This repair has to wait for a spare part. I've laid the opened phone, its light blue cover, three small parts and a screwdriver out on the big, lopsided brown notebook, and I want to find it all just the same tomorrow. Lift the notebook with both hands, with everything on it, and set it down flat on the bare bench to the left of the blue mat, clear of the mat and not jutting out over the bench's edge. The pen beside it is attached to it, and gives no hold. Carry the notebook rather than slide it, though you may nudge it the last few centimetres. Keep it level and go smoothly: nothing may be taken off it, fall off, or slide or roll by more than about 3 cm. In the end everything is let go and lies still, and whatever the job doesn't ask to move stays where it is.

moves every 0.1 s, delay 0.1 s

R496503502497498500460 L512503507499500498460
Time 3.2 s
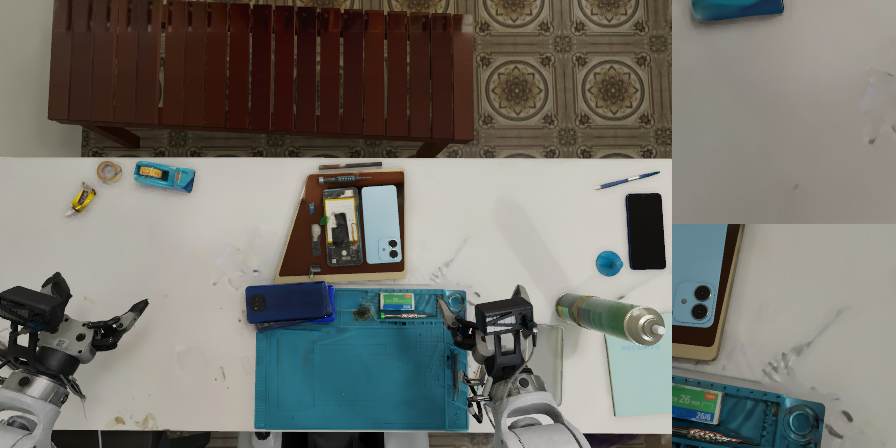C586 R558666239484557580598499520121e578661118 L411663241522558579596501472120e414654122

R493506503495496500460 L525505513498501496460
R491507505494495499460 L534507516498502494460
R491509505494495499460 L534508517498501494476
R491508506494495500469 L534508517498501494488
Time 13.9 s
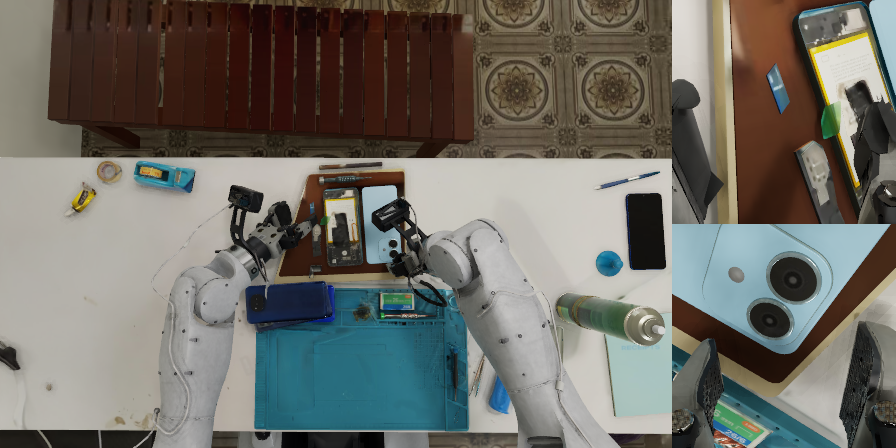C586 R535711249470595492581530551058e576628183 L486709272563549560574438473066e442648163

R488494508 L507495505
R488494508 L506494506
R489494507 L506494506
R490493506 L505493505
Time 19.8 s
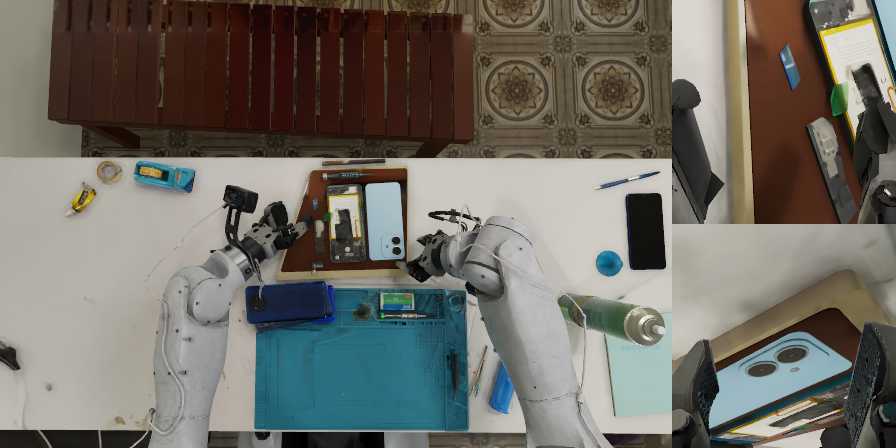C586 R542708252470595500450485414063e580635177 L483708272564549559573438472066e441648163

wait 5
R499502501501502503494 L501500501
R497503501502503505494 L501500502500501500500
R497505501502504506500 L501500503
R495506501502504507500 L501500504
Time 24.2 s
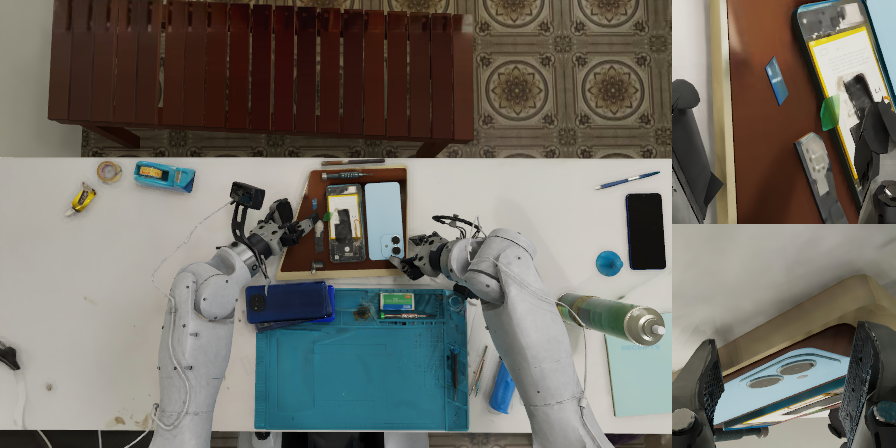C586 R538712253458590509444482419058e584636174 L486708273564549559573438471066e442646165

R489493504501499503500 L508494502
R489492504501499503500 L508493502
R489490505501499503500 L507492502
R488488505501499503500 L507491503
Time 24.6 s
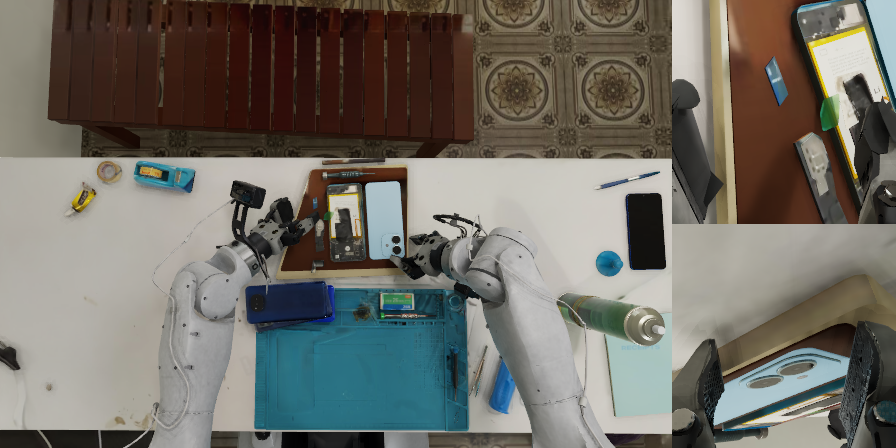C586 R539712254458590509444482419058e583636175 L487708274564549559573438471066e442646165

R488487505502499503500 L507489503
R488487504502499503500 L507489502
R488489503501499503500 L507491501
R489491502501499503500e501496503 L507494500
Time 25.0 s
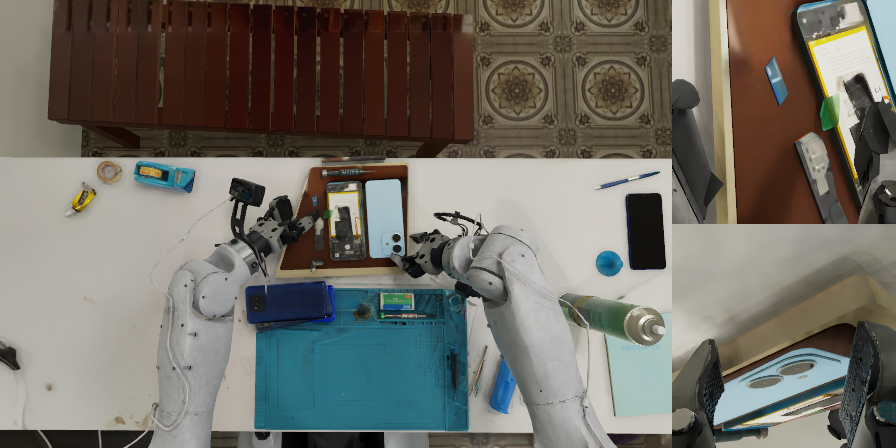C586 R539710254458590509444482419058e584636175 L487706274564549559574439471067e442646165

R489492503501499503500e501496503 L507495500
R489492503502498503500 L507496500
R489493503502499503500 L507495500
R488493503501499503500 L507495500
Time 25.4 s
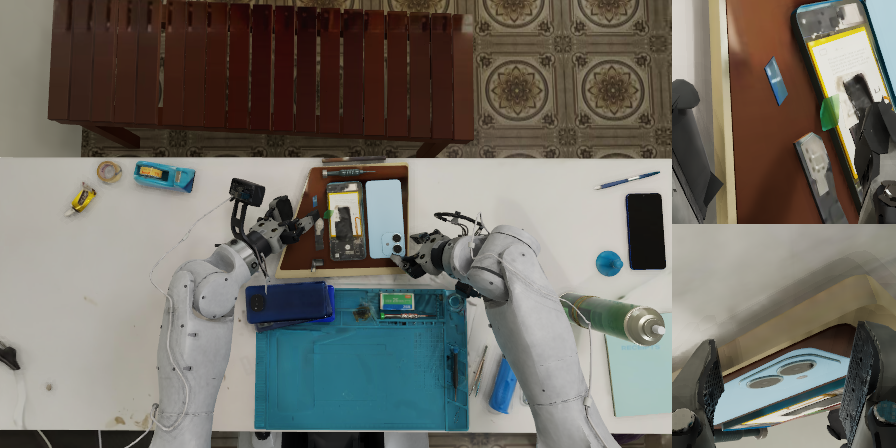C586 R539710254458590509444482419058e584635176 L487705274564549559574439471067e442646165

R488493503501499503500 L507496500
R488493503501499503500 L507496500
R488493502501499503500 L506496501
R488493502502499503500 L506496501
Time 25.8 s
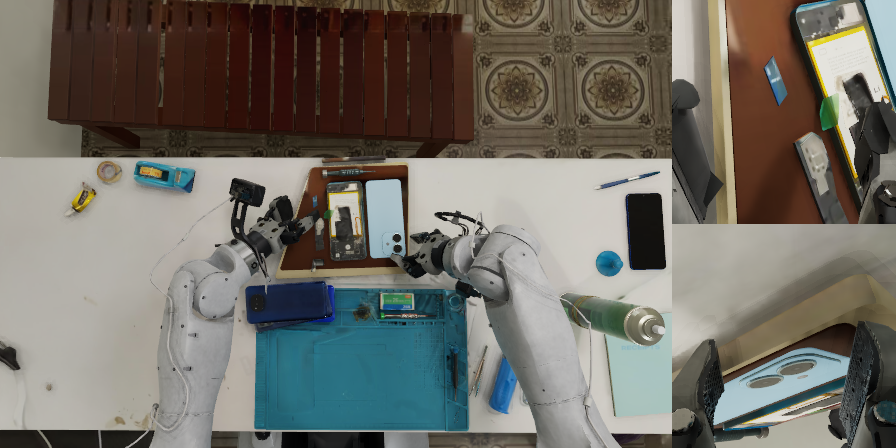C586 R539710254458590509444482419058e584635176 L487706274564549559574439471067e442646165

R488493502502499503500 L506495501
R488493502501498503500 L506495500
R488493503501498503500 L506495500
R488493503501499503500 L506495500
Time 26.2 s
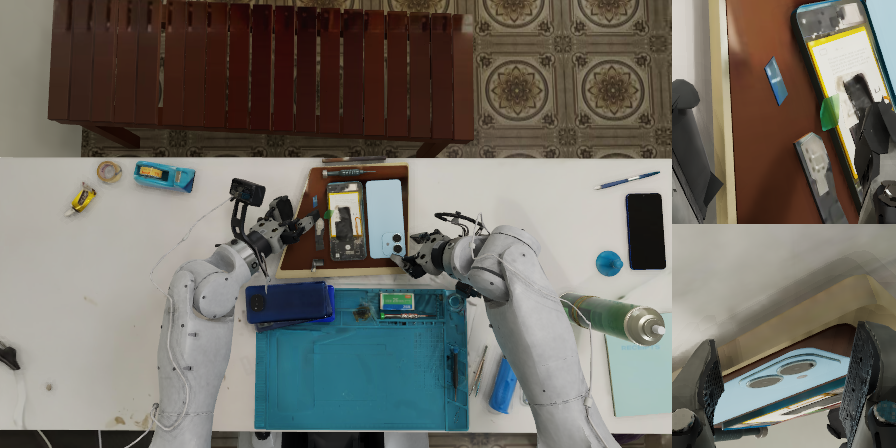C586 R539710254458590509444482419058e584635175 L487706274564549559574439471067e442646165

R488493502501499503500 L506495501
R488493502501499503500 L506495501
R487490502501499503500 L507492500
R487487502501499503500 L507489500
R487481503502499503500 L506484501
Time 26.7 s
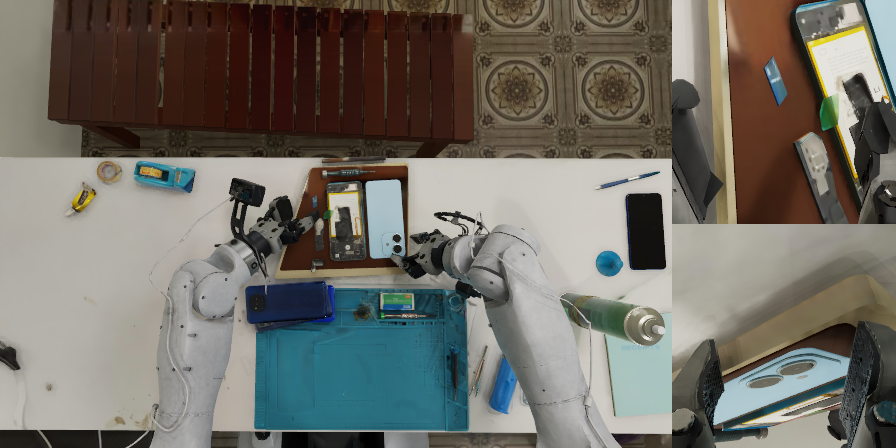C586 R539710254458590508444482419058e585634176 L487705274564549559574439471067e443646164

R487478503502499503500 L506481501501501497500
R484476503502499503500 L503479500
R482475503502498503500 L500479500
R476475503502498503500 L494479500
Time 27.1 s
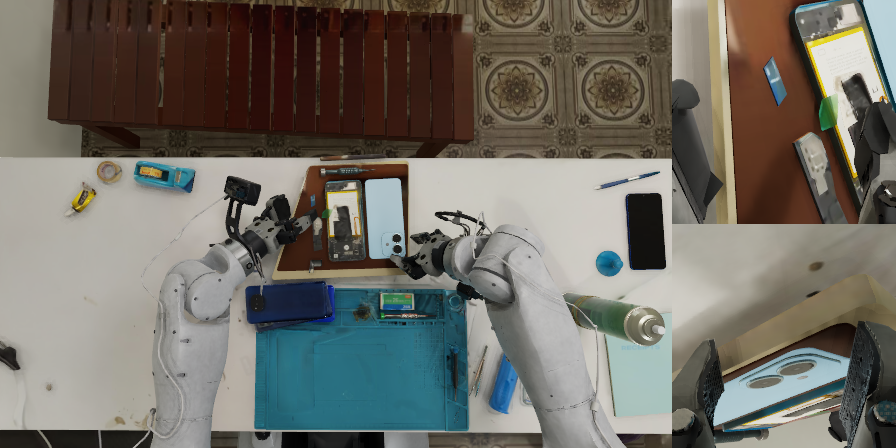C586 R538704254459591509444482419058e586634175 L486699274565549559573438471067e442648163

R470477502502498504500 L488481499
R462480498501497504500 L480485496501499499500
R457482495501497504500 L475488493
R455485491502497504500 L472492488
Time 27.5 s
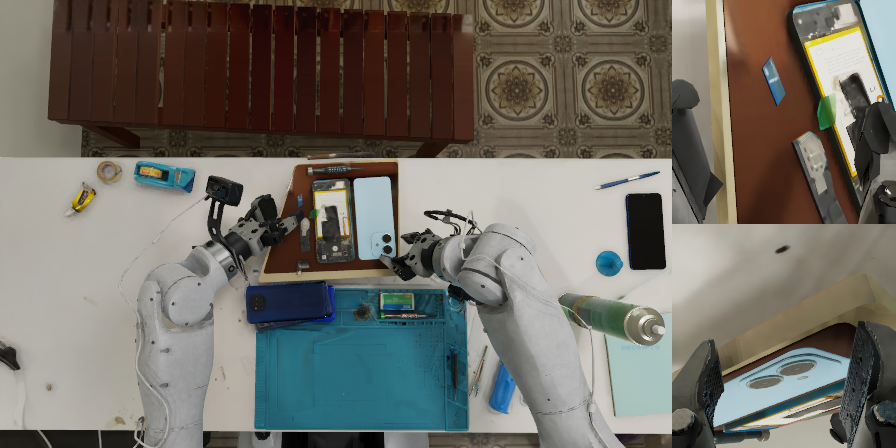C586 R531699254458591508444482419058e585634176 L478694273564548559573438471067e440649160

R454488486502497503500 L471494485501499499500
R464491488501497503500 L482497488
R465492486501497503500 L483497487
R463493482501498503500 L480496482
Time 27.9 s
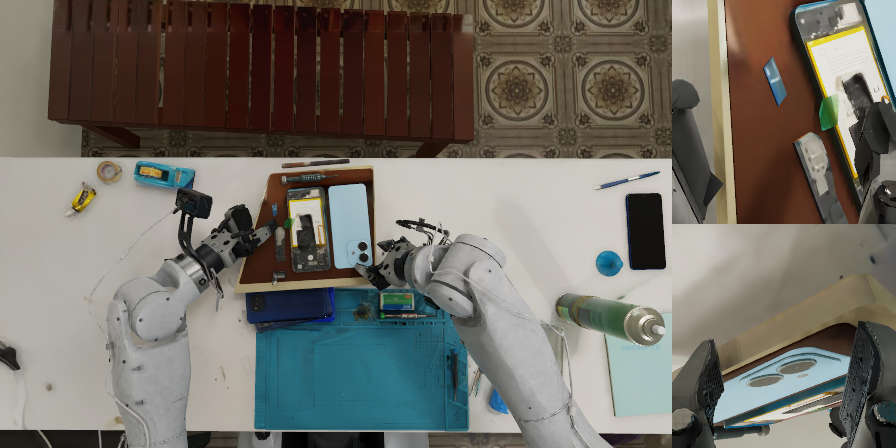C586 R519697250458590509445483418058e583636175 L467693268563549560574438473067e436652154

R462492481501496504500 L479497483
R464492481501496503500 L480497482501499499500
R462492479501497503500 L479496480
R463492479501497503500 L480498481
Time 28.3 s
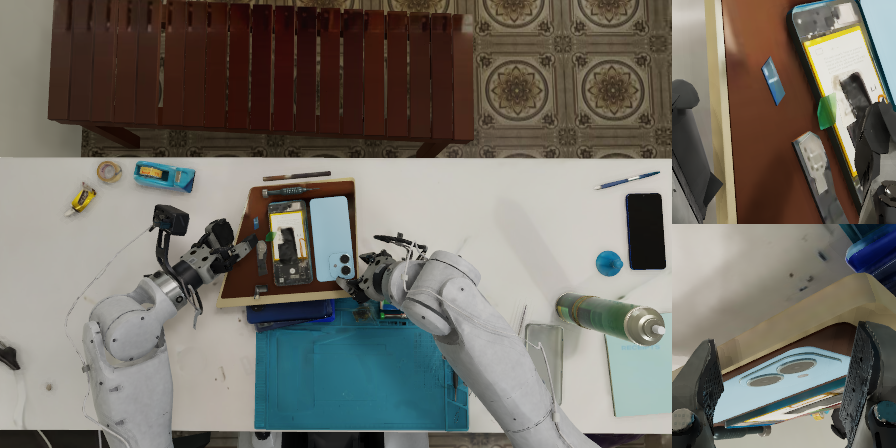C586 R510697243458590508446482418058e581638174 L457692261563548561574438473067e433655147

R463493479501497503500 L480498481
R462492478501497503500e493503500 L478497479500500499500
R464492479501497504500e494501501 L479498481
R464491479501497504500 L480497481
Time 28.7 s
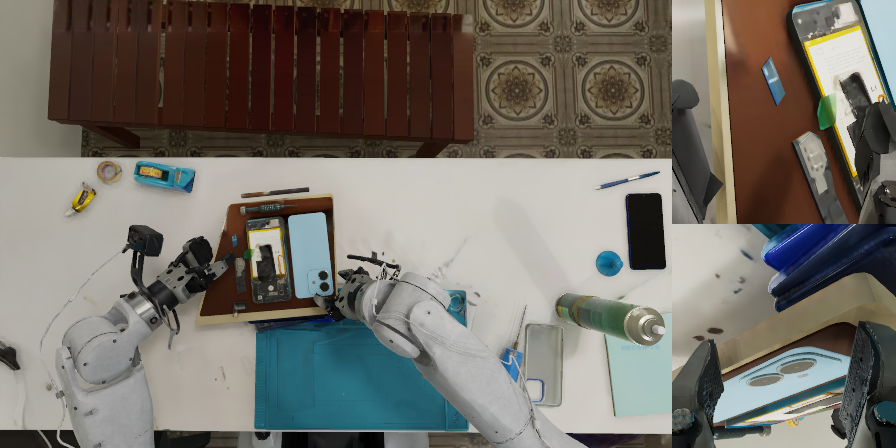C586 R500697235458591507447482417058e579641172 L447693252562549561574438474067e429656140

R462491478501497503500 L477497479501500499500
R464492479501497503500 L479498481
R464492479501497503500 L479498481501499499500
R463492477501497503500 L478497479
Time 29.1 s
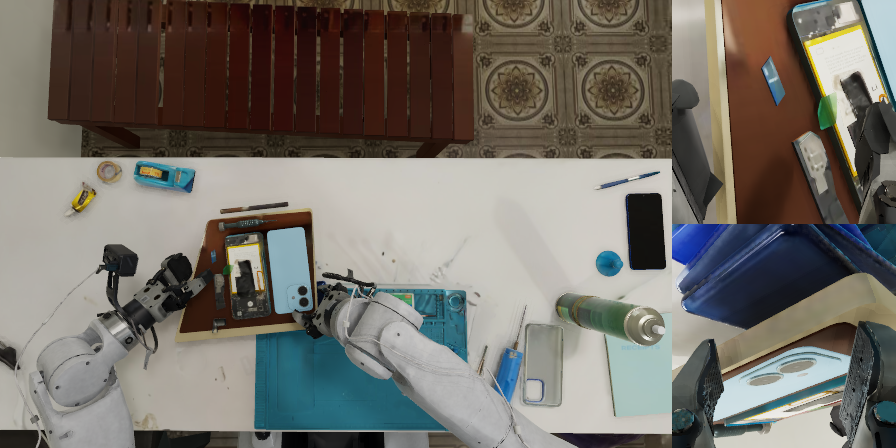C586 R490697228458590507448482416058e576642172 L437693245562549562574438475067e425657134

R464491478501497503500 L479498481
R465491478501497503500 L480498481e484497482
R463491477501497503500 L478497479501500499500e481496480
R465491478500497504500 L480499480
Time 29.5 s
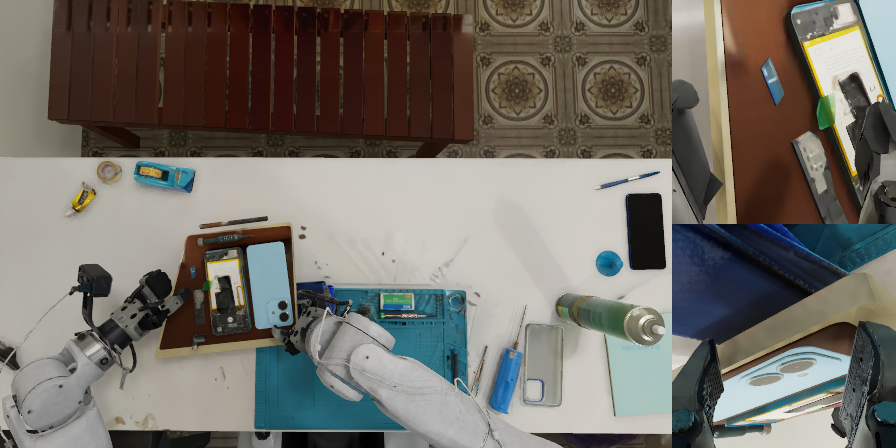C586 R480697221458591507449483416058e571644171 L426693236561548563574437476067e420656128

R465491478500497504500 L479499481500499500500
R464491477501497503500e483500502 L477497480
R465491478501497503500e484499503 L479497481
R466490479501497503500 L479498482e481491482
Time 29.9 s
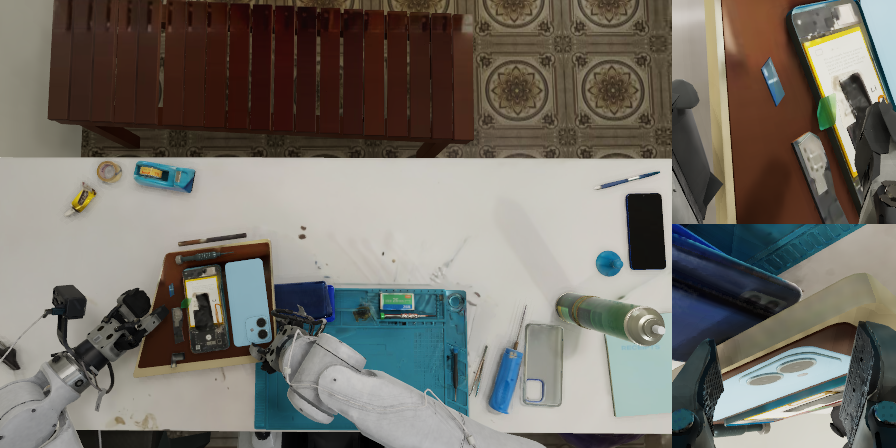C586 R470697212458590506450482415058e565645171 L416693228560549563575438477067e414654121

R464490478501498503500 L477498480501500499500e478489480
R469492481501498503500 L482501482
R469493481501498503500 L482501481
R466492480501498503500 L478498480501500499500
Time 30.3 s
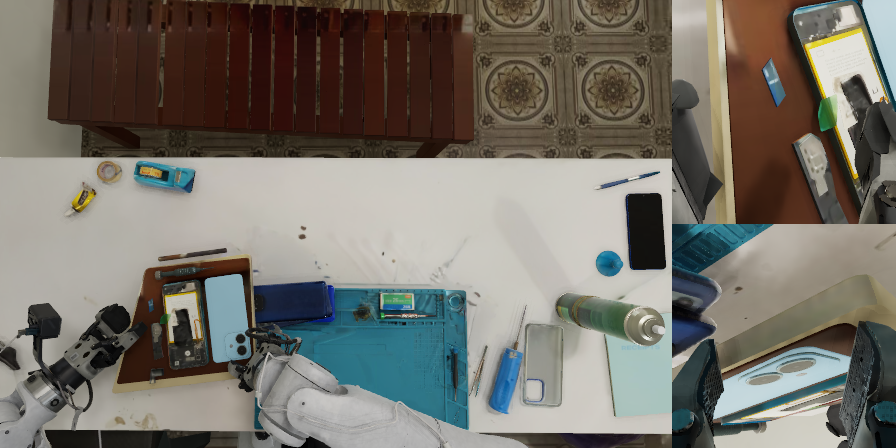C586 R460697205458590505451482415058e559646171 L406693221560548564575438477067e407651115

R472491484501498503500 L485499486e486490487
R475492486501498503500 L487500488500499500500e486490487
R473495485501498503500 L486501484
R471497483501498503500 L484504484
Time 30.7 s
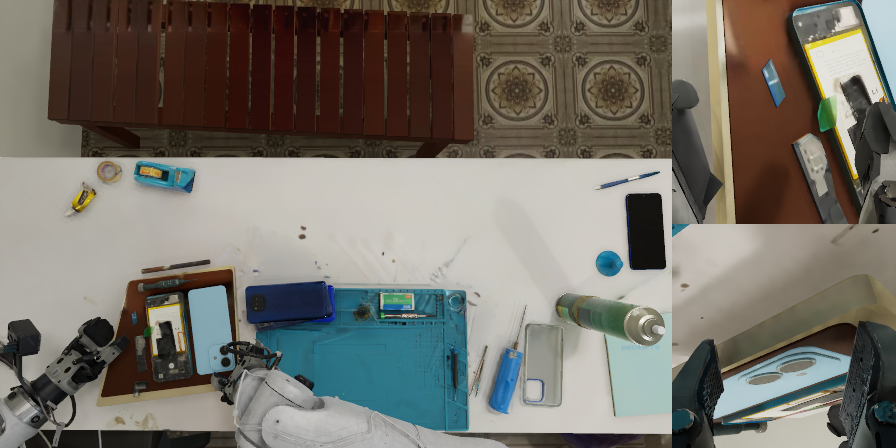C586 R452697199458590505452482414058e553646170 L398693214559548565575438478067e403647111

R474498485501499503500 L486505487
R478501488501499503500 L490508490
R480503490501498503500 L493511492e494495498
R484505493501498503500 L496512496e495497500
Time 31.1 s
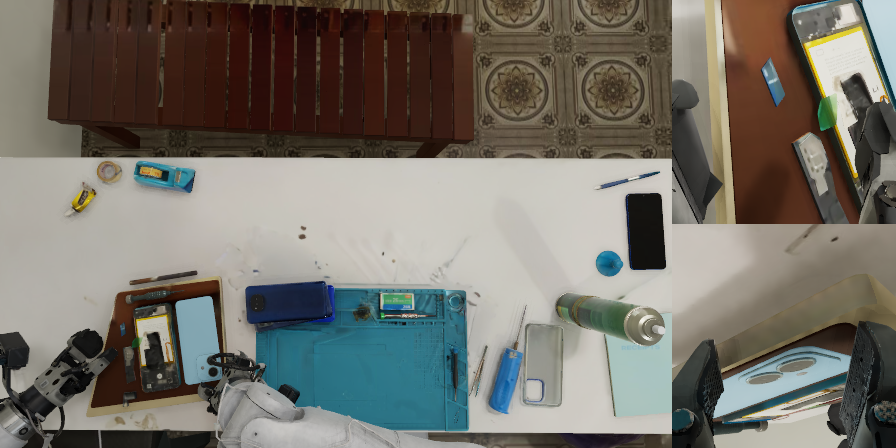C586 R446700195457590505453483414058e548647168 L392697209558549565575438479067e400646109

R487505495500499503500 L500512498
R489502497500499503500 L502508500
R490500498501499503500 L503506501
R490500498501499503500 L503506502
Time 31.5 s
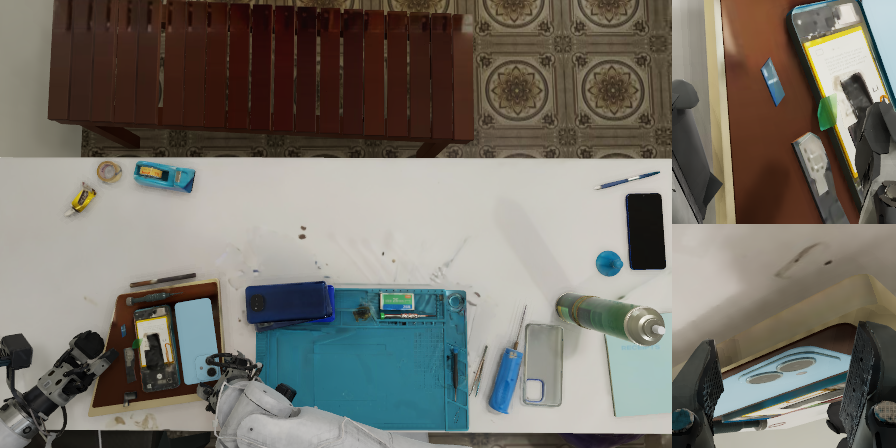C586 R444705193457590504453482413058e546648166 L390701208558549565575438479067e399645110

R491500498 L504506502
R491498498 L504505502e497498499
R491498498 L504505502e496497499
R490499498501499503500 L504506500
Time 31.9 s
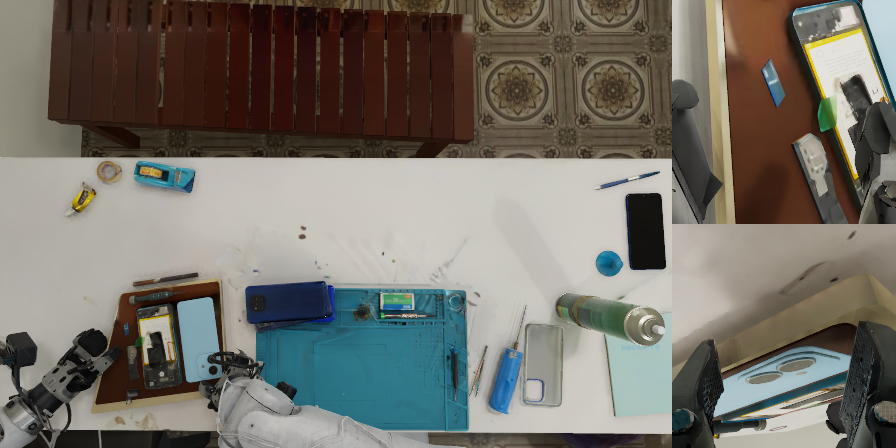C586 R444708193457590505453482413058e546648166 L390704208558548565575438479067e399645111

R490498499501499503500 L504505500
R490494499501499503500 L504501502
R491492499 L504499502
R491492499 L504498502
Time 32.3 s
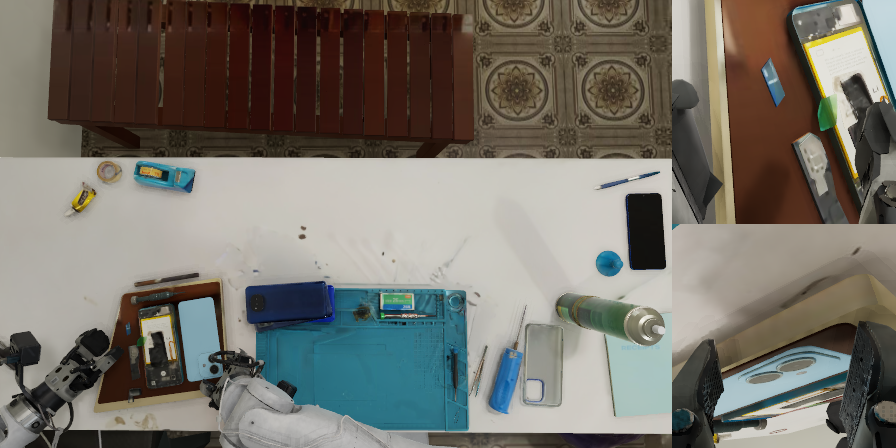C586 R444710193457590505453482413058e546648165 L390706208558549565575438479067e398645112

R490491499 L504498502
R490491499 L504498502
R491492499 L504498502
R491492499 L504498502
R490491499 L504498502
R490491499 L504498502
R491492499 L504498502
R491492499 L504498502
R490491499 L504498502
R490491499 L504498502
R491493499 L504499502
R491494499 L504499502
R491496498 L504501501
R491497498 L504502501
R491498499 L505502502
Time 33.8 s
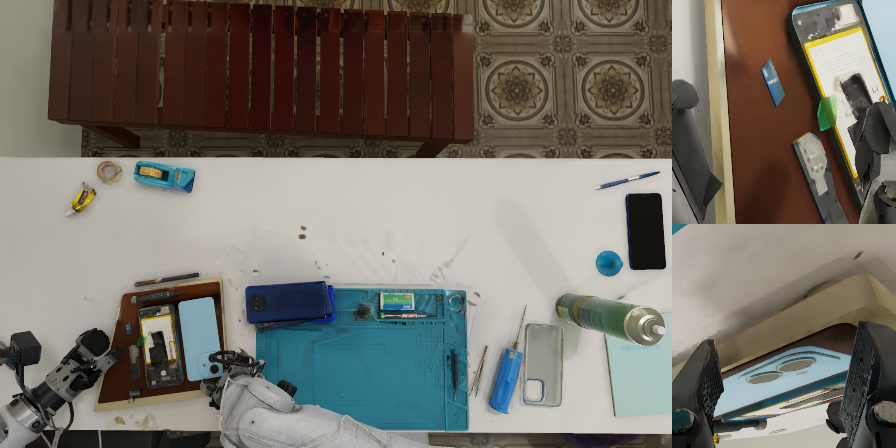C586 R444710193457590505453482413058e546649165 L390707208558549565575438479067e398645112

R491497499 L505502502e496497498
R491496499 L505502502e494496498
R490495498 L504502500
R491495498 L504502500
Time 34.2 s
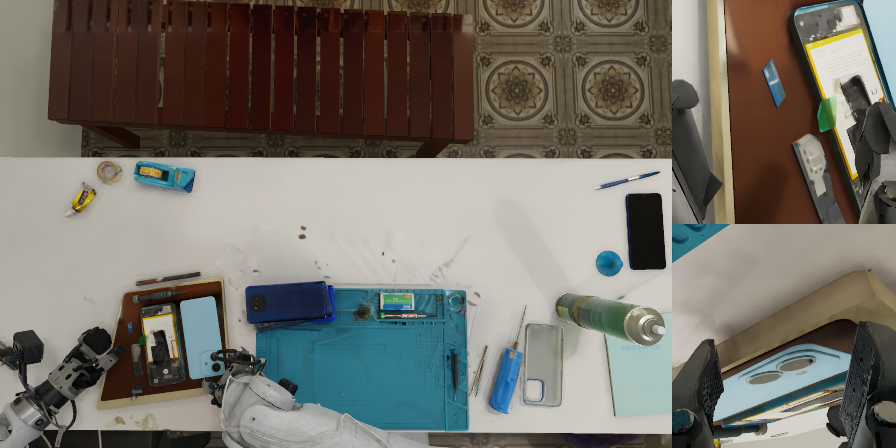C586 R444712193457590505453482413058e545649165 L390708208558548565575438479067e397644112

R492495498 L504503499
R493496498500499502500 L504503499
R495498498 L503504499499500500500e494495498
R496498499500500501500 L502503499e493494497
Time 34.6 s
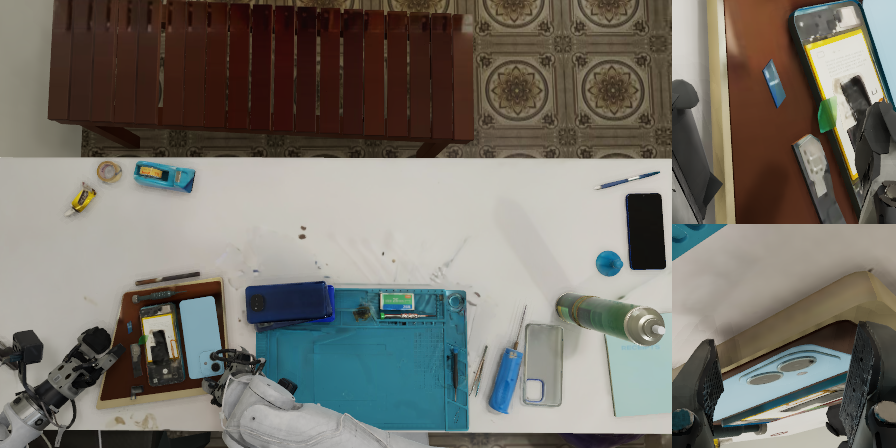C586 R444712193457590505453482413058e545649165 L390708208558548566575438479067e397644112

R498498499 L502502497
R499499499500500500500 L501501498
R501499500 L499500499
R503497500 L497498499
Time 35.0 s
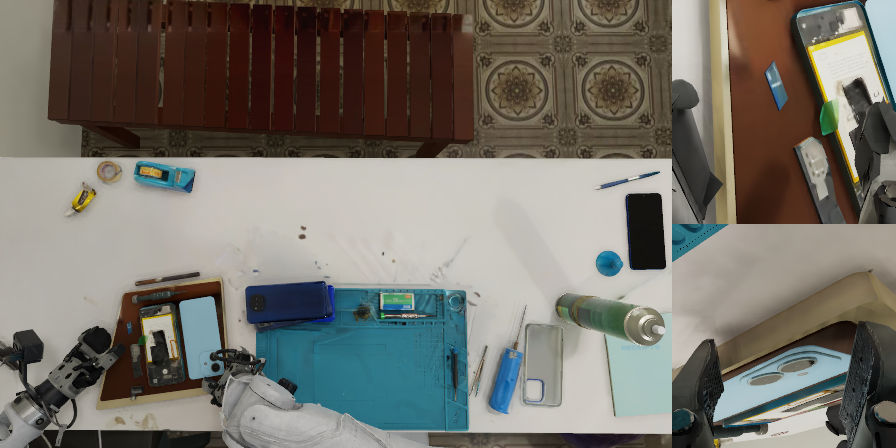C586 R444713193457590505453482413058e545649164 L390708208558548566575438479067e395642112

R504496501 L495497500
R503497502 L496497501e492494500
R503499503 L497498501e493494499
R502500502 L498500500
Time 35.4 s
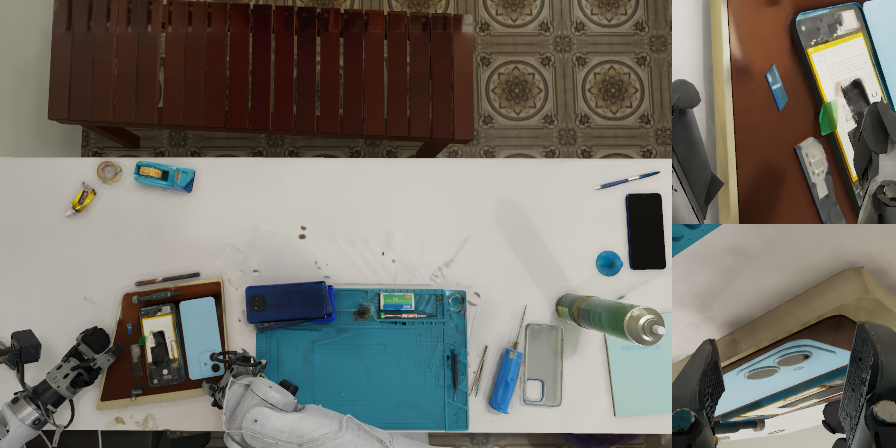C586 R444711193456590505454482413057e546649165 L389708208559548565575437479066e393641112

R502500502 L498499501
R501500502 L497498501
R501500503 L497498501
R501500502 L498499501
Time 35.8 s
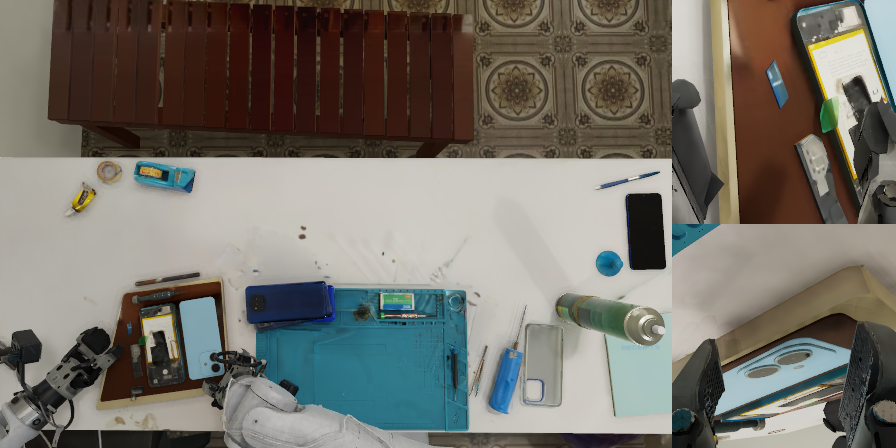C586 R444711193456590505454482413057e547649165 L389708208559548565575437479066e393641112

hold
hold
R503495501 L497493501
R505489501 L495487501
R505476502 L494477501
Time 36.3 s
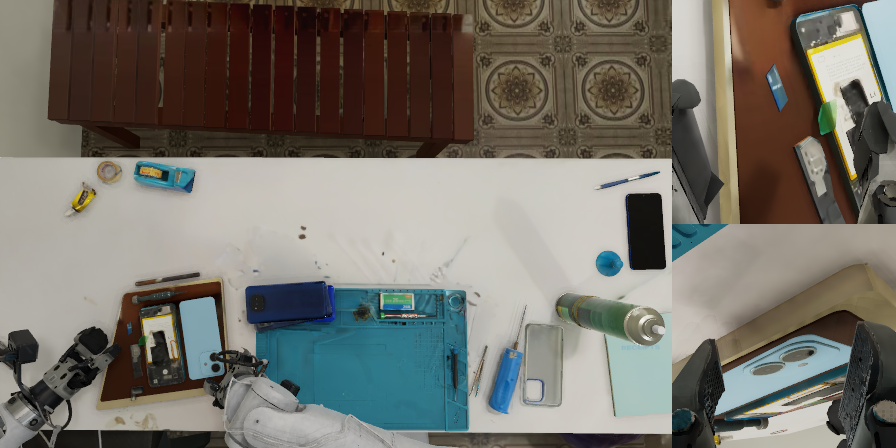C586 R446710193457590505453482413057e548649165 L388706209559548565575437479066e392640111

R505468501 L493470500
R507463502 L491466500
R510463502 L489465500
R511468503 L489471501
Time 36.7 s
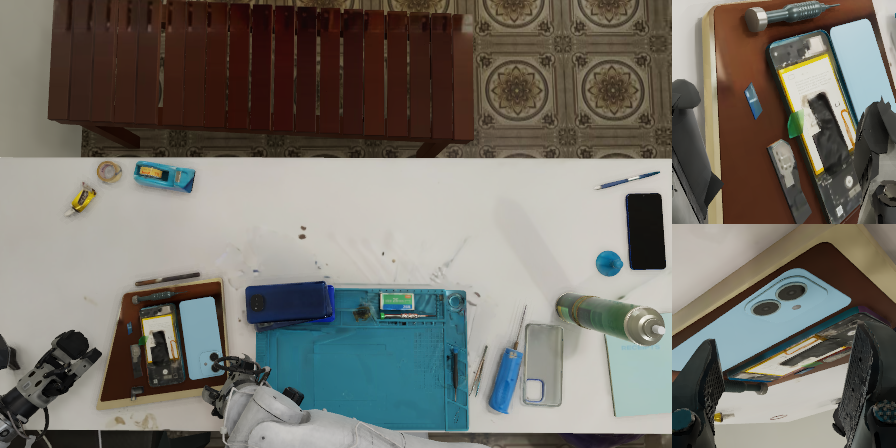C586 R449698193457590505453482413057e551647168 L385693209559548565575437479066e388635108

R510473502 L489476501
R506486501 L494488500
R501495501 L498497500
hold
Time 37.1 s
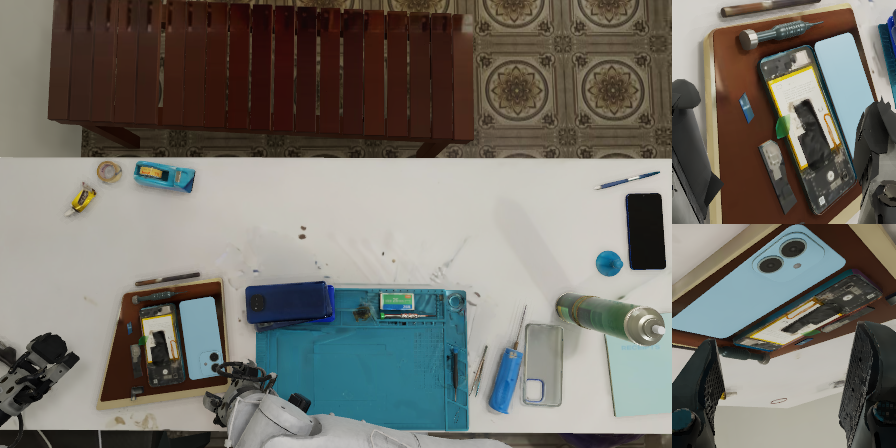C586 R452689194456590505453482413057e555646170 L381685210558548565575438479066e384631107

hold
hold
hold
hold
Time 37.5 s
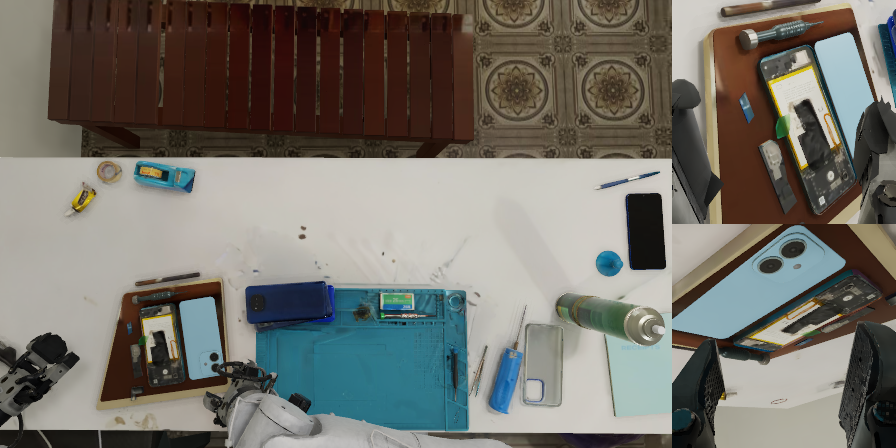C586 R452689194456590505453482413057e555646170 L381685210558548565575438479066e384631107

hold
hold
hold
hold
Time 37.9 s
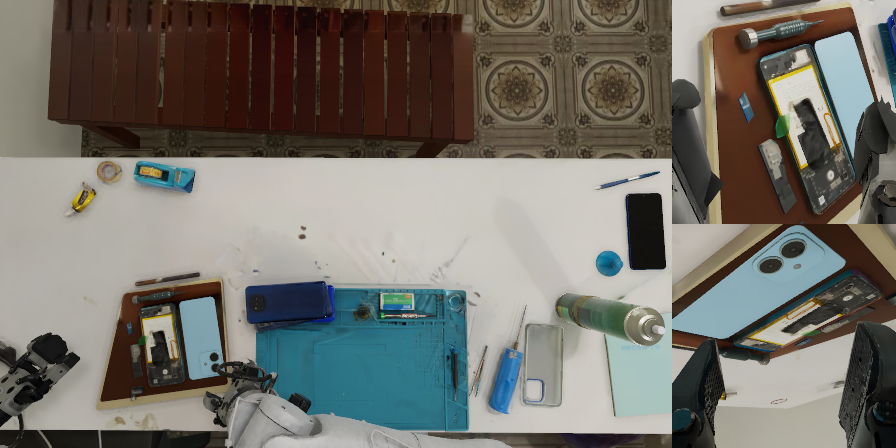C586 R452689194456590505453482413057e555646170 L382685210558548565575438479066e384631107

hold
hold
hold
hold
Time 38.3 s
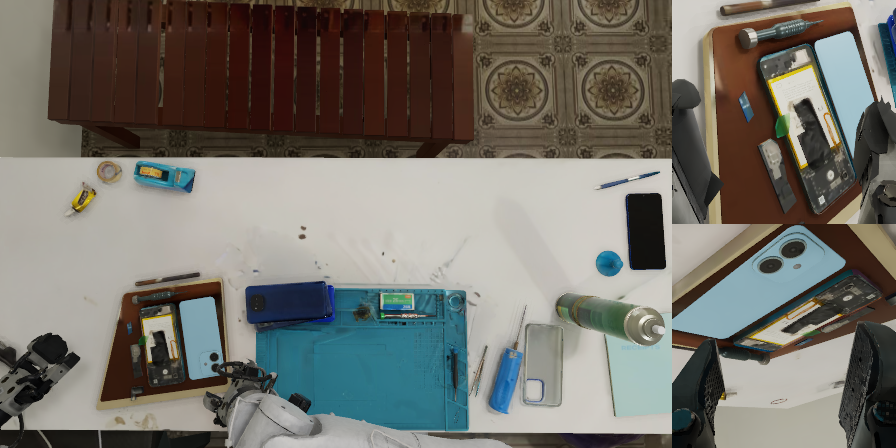C586 R452689194456590505453482413057e555646170 L382685210558548565575438479066e384631107

done
